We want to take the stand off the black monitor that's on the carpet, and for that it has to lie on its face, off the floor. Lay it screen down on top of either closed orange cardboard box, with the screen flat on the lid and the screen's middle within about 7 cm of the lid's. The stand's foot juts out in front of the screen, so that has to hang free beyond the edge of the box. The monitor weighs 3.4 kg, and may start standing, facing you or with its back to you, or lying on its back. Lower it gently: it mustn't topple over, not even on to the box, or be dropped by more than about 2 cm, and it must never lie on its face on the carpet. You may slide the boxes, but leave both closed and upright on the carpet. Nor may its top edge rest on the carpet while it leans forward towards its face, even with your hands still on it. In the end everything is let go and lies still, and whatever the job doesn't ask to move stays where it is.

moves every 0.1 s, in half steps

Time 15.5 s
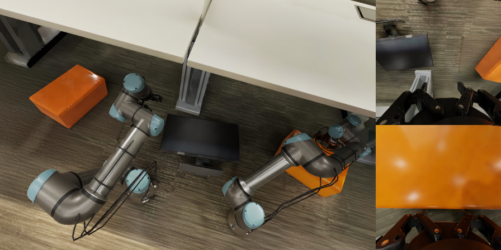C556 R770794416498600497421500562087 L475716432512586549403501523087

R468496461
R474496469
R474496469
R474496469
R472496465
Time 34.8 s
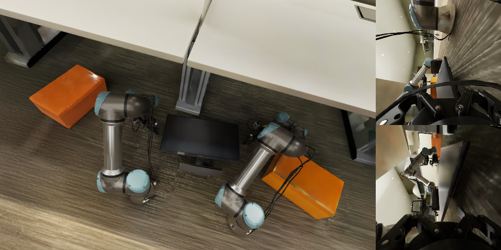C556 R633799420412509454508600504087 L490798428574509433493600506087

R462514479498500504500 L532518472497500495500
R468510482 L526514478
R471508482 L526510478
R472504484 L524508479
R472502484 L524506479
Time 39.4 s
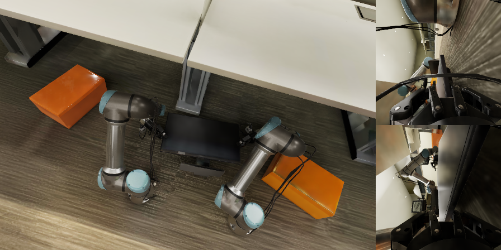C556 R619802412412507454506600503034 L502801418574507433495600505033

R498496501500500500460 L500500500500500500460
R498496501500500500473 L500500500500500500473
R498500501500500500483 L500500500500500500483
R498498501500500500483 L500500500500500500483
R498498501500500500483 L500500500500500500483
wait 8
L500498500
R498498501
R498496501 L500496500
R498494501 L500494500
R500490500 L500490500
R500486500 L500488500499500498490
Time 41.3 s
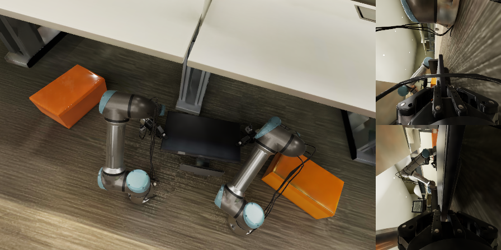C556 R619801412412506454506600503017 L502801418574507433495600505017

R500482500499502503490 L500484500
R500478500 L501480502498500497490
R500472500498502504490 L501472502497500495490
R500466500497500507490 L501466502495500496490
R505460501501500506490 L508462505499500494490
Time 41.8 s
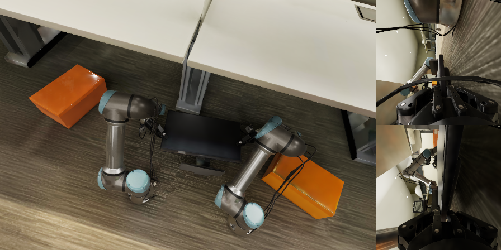C556 R619798412411505454504600502016 L502798417574505433497600504016

R513458502506500506490 L514462508505502492490
R520456502510502506490 L522460510509502492490
R524460502512502505490 L525464511510502494490
R526460501514502504490 L528464511513502495490
R529460502517502501490 L530464512516502495490
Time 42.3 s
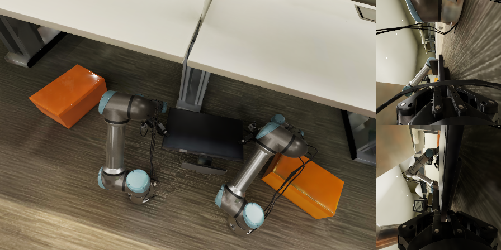C556 R622793413411504455501600507016 L504793419573505432500600508016

R531460501519502500490 L530464512517502497490
R532458502518502499490 L533464513519502496490
R532458502520502498490 L533464513520502498490
R533458501520502498490 L534464515520502498490
R533458501520502498490 L534464515520502498490
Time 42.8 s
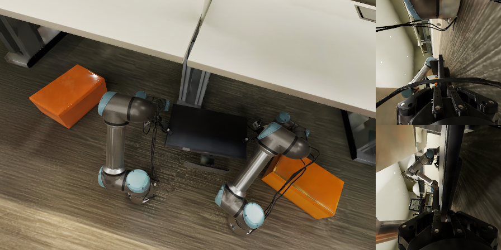C556 R626787413411509456502599517016 L509788420572511432501599517016

R526466501515502498490 L528472511515500498490
R526466501515502498490 L528472511517500497490
R528466500515502498490 L529472513517500497490
R530464499518502499490 L531470514519502496490
R532462499520502498490 L533468513519502496490
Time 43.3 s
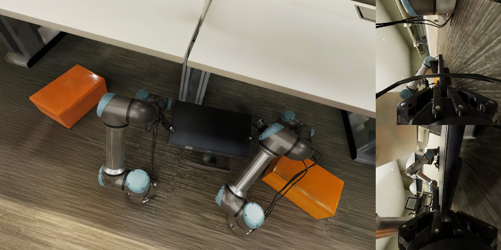C556 R630783413410514458503597525016 L513784422572516433503597526016

R532460499520502498490 L536466514521502497490
R534460498521502497490 L536464514521502497490
R530464499518502499490 L533468513520502498490
R530464499520502498490 L533468513519502496490
R531464498520502498490 L533468513519502496490
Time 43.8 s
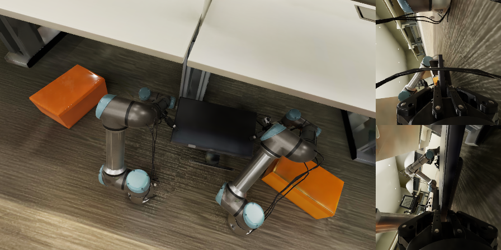C556 R635777413410519461504594535016 L518779424571521433505594535016

R532462499520502498490 L536468514520502495490
R534462498521504497490 L536466514521502497490
R534462498521504497490 L537464515523502496490
R534460498521504497490 L537464515523502496490
R528468500517502497490 L530472512519500496490
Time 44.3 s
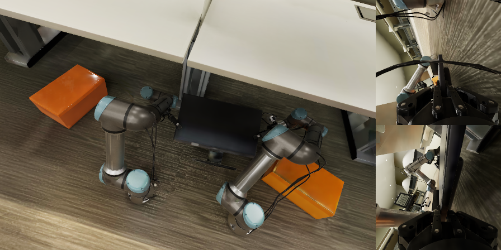C556 R640772413410524464506589545016 L523775425571527435507589545016

R530468499519502496490 L532472511519502496490
R528468497519502496490 L532472511519502496490
R532466495520502495490 L535470512520502495490
R535464496523504496490 L538468513523502496490
R535464496523504496490 L539468512523502496490
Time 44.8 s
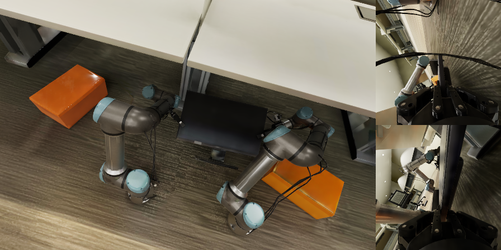C556 R644768413410529468508584553016 L528771427571533437509584554016

R535466496523504496490 L538470513523502496490
R535466496523504496490 L538470513523502496490
R535466496525504495490 L539470512523502496490
R537466496525504495490 L540470513525502495490
R539466495526504494490 L542468512525502495490
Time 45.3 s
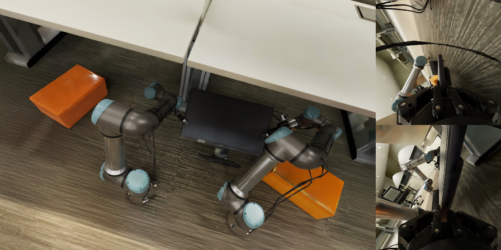C556 R649763412410534474511577563016 L533767429571539441511577563016

R539466495526504494490 L542468512526502494490
R532470495522502494490 L536474509522502494490
R532472495522502494490 L536474509522502494490
R533472492524502493490 L537476508524502493490
R535470493525504495490 L540474509525504492490
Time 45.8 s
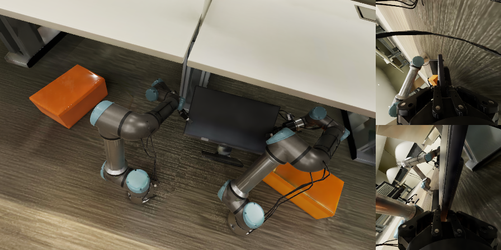C556 R654759412411540479514569571016 L538764430571544445514568572016

R537470492526504494490 L543472509528504493490
R537470492526504494490 L541474511525504492490
R537470492526504494490 L541474511526504494490
R537470492528504493490 L541474511528504493490
R539470491528504493490 L543472509528502493490
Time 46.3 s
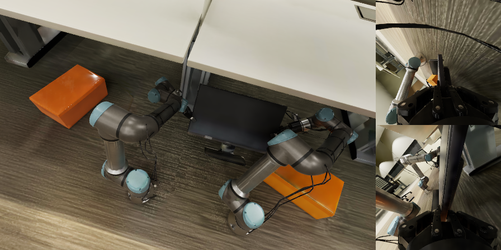C556 R660755410412545486517558580016 L544760432571549449518557580016

R539470491528504493490 L544472511528502493490
R536472490526504494490 L541474511527502491490
R536472490528504493490 L541474511527504491490
R536472490528504493490 L543474509528504493490
R538472489528504493490 L544472511530504492490
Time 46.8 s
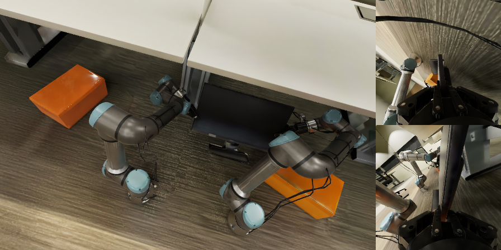C556 R665751409413549495520545587016 L550757433572553455521545587016

R540472488530504492490 L546472510530504492490
R533476490525504492490 L540476509525502492490
R533476490525504492490 L540476509525502492490
R533476490525504492490 L540476509527502491490
R536474490528504493490 L541474511529504490490
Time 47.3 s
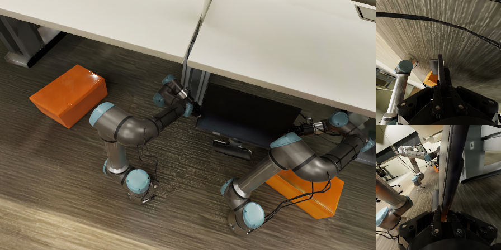C556 R670747408415552503524532592016 L556754434574556462523532592016

R538474489530504492490 L544472511530504492490
R533478490525504492490 L538474510527504491490
R533478490525504492490 L540476509527504491490
R535478489527504491490 L541476511527504491490
R537478488528504493490 L543476509530504492490
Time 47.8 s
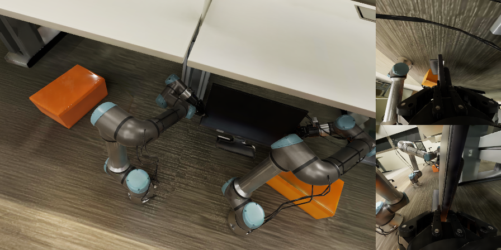C556 R676744406417555512526518595016 L562752436575558468526518595016

R538478486530504492490 L546474510532504491490
R533482490525504492490 L537478508525502492490
R533482490525504492490 L539478507525502492490
R534484487527504491490 L540480509527502491490
R536482486529504490490 L543478509529504490490
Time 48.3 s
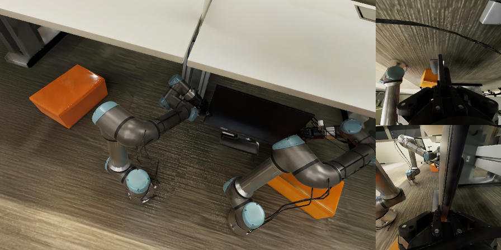C556 R681742405420555521528504596016 L568749437577559475528504596016

R537482485531504489490 L546478507531504489490
R531486489524504493490 L536482506525504492490
R532488488525504492490 L538484505525504492490
R533490485525504492490 L541486506527504491490
R536490483527504491490 L545486506529504490490
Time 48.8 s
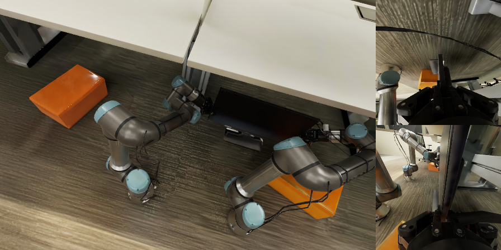C556 R686740403422555530530489595016 L574747438579558482530489595016

R540490481531504489490 L548486506531504489490
R531490486523504491490 L538488505524502490490
R532492483524504490490 L539488503527502491490
R534494482527504491490 L540490502527502491490
R537496480531504489490 L545490501531504489490
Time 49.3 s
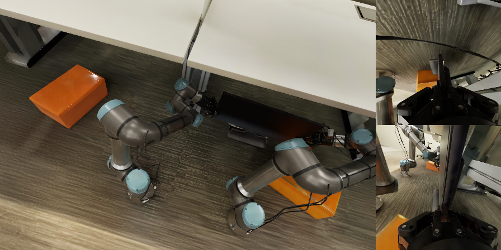C556 R691739400425554539531475592016 L580746438582557489530475592016

R538496478531504489490 L547492500532504488490
R540498477532504488490 L548494499534504487490
R540500474534504487490 L550496498534504487490
R542502473536504486490 L550496498536504486490
R537502476532504488490 L545496497532504488490
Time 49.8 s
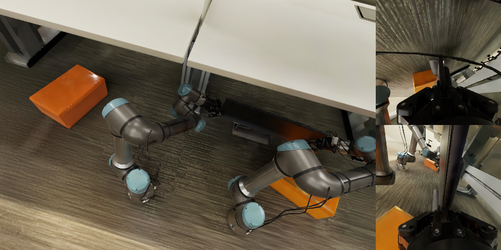C556 R696739397429550550530458586016 L587745438585553496530458586016

R537504476532504488490 L544498495532502488490
R537506476532504488490 L544498495534502487490
R538506473534504487490 L545500494534502487490
R536506474530504487490 L543500493531502486490
R535506472530504487490 L543500493531502486490
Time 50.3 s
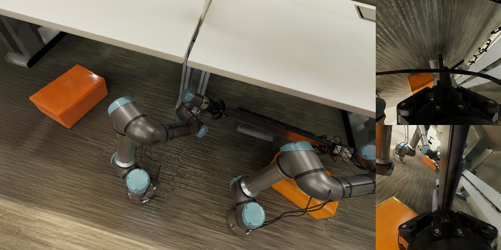C556 R702740393433546559529443577016 L593746437588548504528443577016

R535508472530502487490 L542502492531502486490
R537508471531502486490 L543502491533502485490
R537510471531502486490 L543502491534502487490
R537512471531502489490 L544502488534502487490
R538514470531504489490 L544504488531502486490
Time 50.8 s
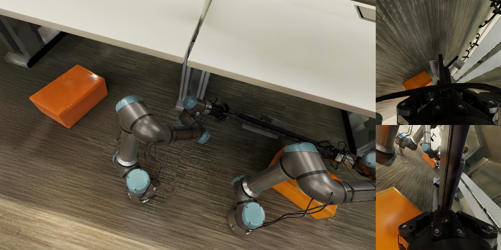C556 R707741389437540566525429566016 L599747436591541510525429566016

R538514470529504490490 L544504488531502486490
R538514470528504488490 L544504488530502487490
R533512473524504490490 L540502488526502489490
R533512473523504491490 L540502488524502490490
R535512472521502492490 L540502488522502489490
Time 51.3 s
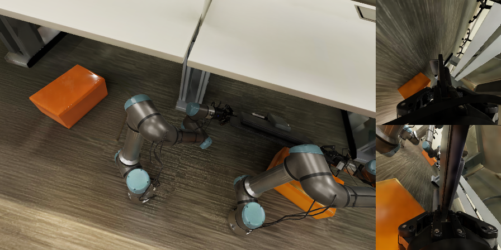C556 R712743385440534572521420556016 L606748434593534514521420555016

R535512470521502492490 L541502487522502489490
R537514469521502492490 L543502486522504489490
R537512469520504491490 L545502485522504489490
R540512469520504491490 L545502485522504489490
R533510473517504493490 L537500488518502492490
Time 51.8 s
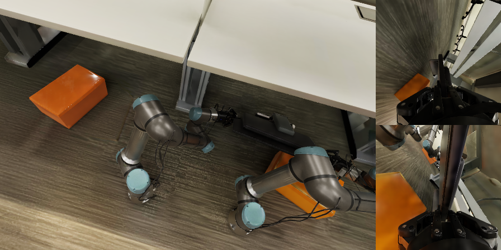C556 R717745381442528576519413546016 L612750432595528516518413546016

R533510473515504494490 L538500486517502493490
R533510473513504495490 L538500486515502494490
R535512472513504495490 L541500487514502492490
R538512470511504496490 L543502486514502492490
R537514469511504496490 L545502485512504493490
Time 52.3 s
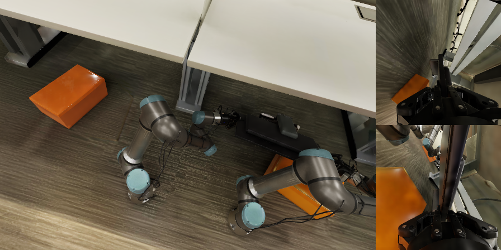C556 R722747377444525579517410540016 L617751430596524517516410540016

R539514468511504496490 L546502484512504493490
R539514468511504496490 L546500484512504493490
R539514468511504496490 L546500484512504493490
R531510474510502497490 L537498488510502494490
R531510474510502497490 L537500488510502494490
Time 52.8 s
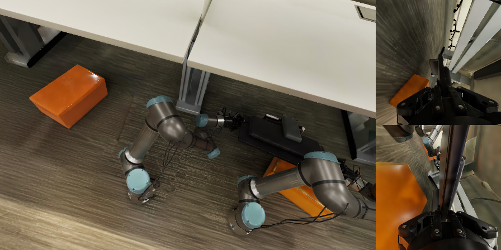C556 R728748373446521581515407534016 L624752427596521516515407535016

R531512474507502496490 L537502488509502495490
R532514472507502496490 L538502486509502495490
R533514469507504496490 L542504484509502495490
R534516468507504496490 L542504484510502494490
R536516467508504498490 L544506483510502494490
